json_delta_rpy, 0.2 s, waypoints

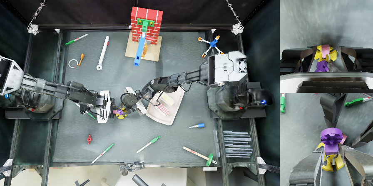R -59 68 39, -47 73 -50, 84 54 1, 21. L -57 112 23, -8 -24 -97, 100 -2 -8, 40. Camera -165 -10 877, 23 -1 -97, -1 -100 1

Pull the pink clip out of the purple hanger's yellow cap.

{"right": {"position": {"x": 0.3, "y": 0.1, "z": -0.1}, "grip": 0.00}, "left": {"position": {"x": -1.4, "y": -1.5, "z": 2.2}, "rotation": {"roll": 0.3, "pitch": 0.0, "yaw": -0.3}, "grip": 0.65}}
